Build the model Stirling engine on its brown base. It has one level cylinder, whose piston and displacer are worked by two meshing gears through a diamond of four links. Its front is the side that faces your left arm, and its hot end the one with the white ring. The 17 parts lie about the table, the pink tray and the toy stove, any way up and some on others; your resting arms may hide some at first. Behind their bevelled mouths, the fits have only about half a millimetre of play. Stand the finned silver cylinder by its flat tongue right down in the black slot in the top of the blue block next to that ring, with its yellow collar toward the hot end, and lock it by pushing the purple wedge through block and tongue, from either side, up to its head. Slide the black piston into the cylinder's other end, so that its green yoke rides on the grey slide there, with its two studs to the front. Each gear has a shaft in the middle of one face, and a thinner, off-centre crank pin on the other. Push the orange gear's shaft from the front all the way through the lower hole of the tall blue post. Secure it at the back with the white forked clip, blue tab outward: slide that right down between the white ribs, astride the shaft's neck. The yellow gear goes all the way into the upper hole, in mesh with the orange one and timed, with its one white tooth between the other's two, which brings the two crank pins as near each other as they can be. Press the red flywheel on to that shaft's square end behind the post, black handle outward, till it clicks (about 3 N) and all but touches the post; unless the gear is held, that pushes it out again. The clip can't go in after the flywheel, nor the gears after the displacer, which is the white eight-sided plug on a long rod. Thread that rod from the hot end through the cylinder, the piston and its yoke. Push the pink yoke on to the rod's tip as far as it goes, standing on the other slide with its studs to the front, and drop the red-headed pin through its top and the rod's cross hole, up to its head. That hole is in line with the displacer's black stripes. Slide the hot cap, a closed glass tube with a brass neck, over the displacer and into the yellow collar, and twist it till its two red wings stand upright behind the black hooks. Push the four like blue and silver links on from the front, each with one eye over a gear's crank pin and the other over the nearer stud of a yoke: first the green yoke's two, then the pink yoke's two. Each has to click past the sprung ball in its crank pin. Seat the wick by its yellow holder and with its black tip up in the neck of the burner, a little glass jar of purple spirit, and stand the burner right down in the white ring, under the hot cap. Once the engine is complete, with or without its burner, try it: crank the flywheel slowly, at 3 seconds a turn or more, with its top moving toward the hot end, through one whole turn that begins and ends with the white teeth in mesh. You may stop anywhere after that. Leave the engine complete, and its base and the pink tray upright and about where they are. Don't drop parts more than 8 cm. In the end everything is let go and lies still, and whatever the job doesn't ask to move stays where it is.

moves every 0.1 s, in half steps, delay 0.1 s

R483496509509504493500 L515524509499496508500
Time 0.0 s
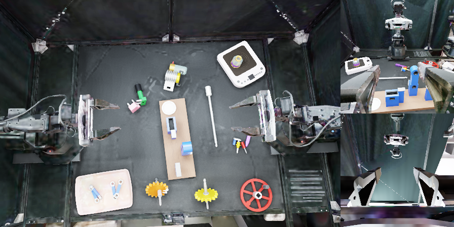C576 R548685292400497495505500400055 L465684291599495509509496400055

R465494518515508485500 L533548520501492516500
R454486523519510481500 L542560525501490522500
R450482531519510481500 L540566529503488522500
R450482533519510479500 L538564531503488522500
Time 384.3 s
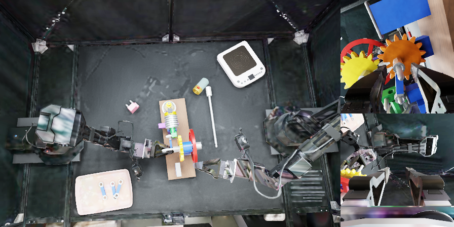C576 R521693257403518518484402510027 L506743273599510489494595532034

L456496503
L468494502
L474492502
L474494502
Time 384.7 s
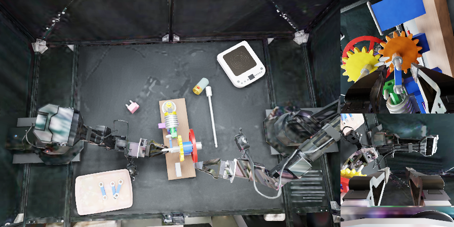C576 R521693257403518518484402510027 L501743274599510489494595532034

L474494500
L476494502
L476494502
L476494502
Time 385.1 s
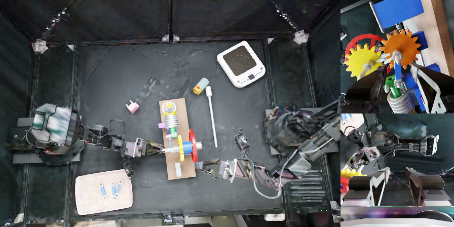C576 R521693257403518518484402510027 L498742274599509489494595532034

L476496500
L482498501
L488496499
L490496499
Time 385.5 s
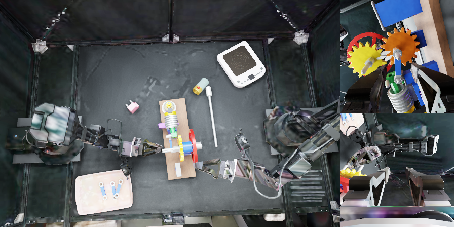C576 R521693257403518518484402510027 L495742275599509489495595532034

L492498499
L492500499
L494498500
L494498500
L496500498
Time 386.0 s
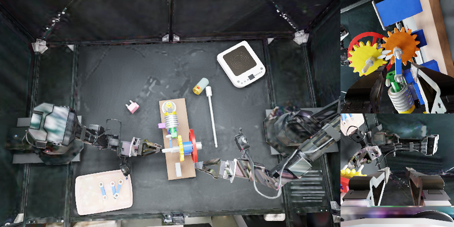C576 R521693257403518518484402510027 L494742275599509489495595532034

hold
hold
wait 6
L495496512505494512520
L490490523508486527520
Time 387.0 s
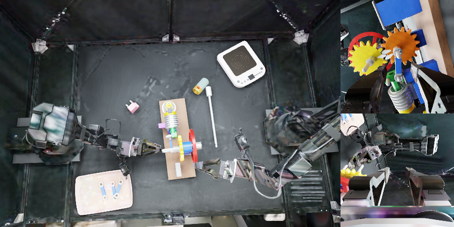C576 R521693257403518518484402510027 L494741275599510490493594532039

L488498525508484537511
L489512521505484540500
L485522513501486544500
L482524505497490546500
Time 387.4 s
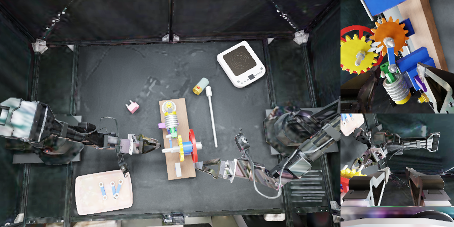C576 R521693257403518518484402510027 L492742280595531500470589535053

L481516491493494544500
L475516480489498543500
L470510466483502541500
L467506456481506541500
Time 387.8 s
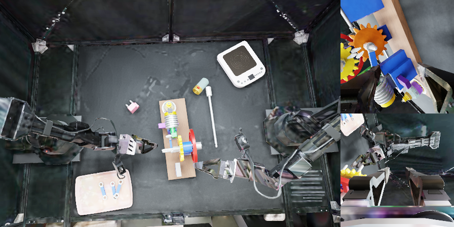C576 R521693257403518518484402510027 L486746279583556502446578530053

L464502443479512539500
L460498435478516537500
L459492429476518532500
L459488425474522528500
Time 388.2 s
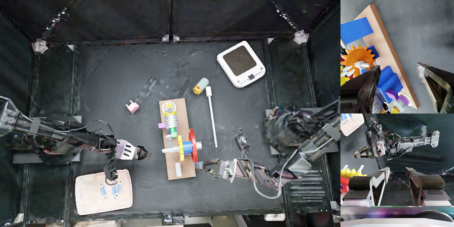C576 R521693257403518518484402510027 L477747270566574489430567526053

L476488444477516519500
L479486449475512514500
L481484451477512513500
L483484451481512511500
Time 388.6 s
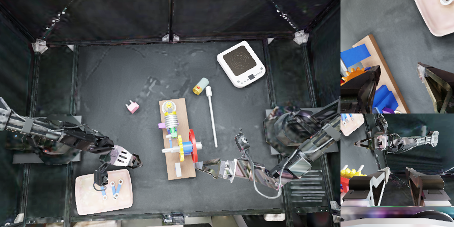C576 R521693257403518518484402510027 L470746260555579473425561526053

L489488461485510509500
L490494465488510507500
L494498470490510505500
L494500472492508505500
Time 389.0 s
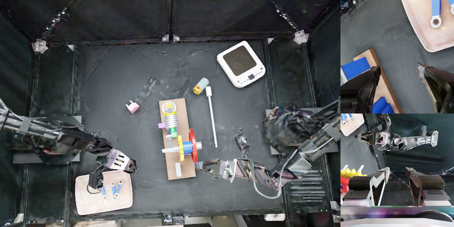C576 R521693257403518518484402510027 L467745255549579464423559525053

L494502474492508505500
L493506478492508505500
L493508480492506505500
L493508482492504505500
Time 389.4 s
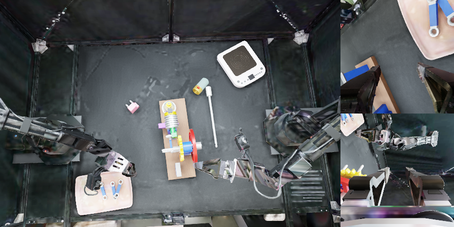C576 R521693257403518518484402510027 L466744251547578459424560526053

L491510483494504506500
L493510488496504506500
L497508492
L498508494
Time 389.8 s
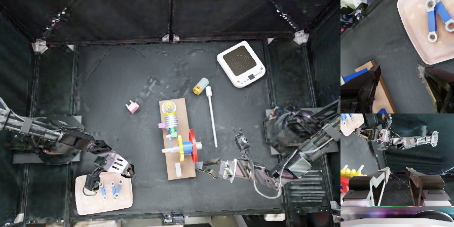C576 R521693257403518518484402510027 L465745250546577456424560526053

L498508494
L500506494
L500506494
L500504494
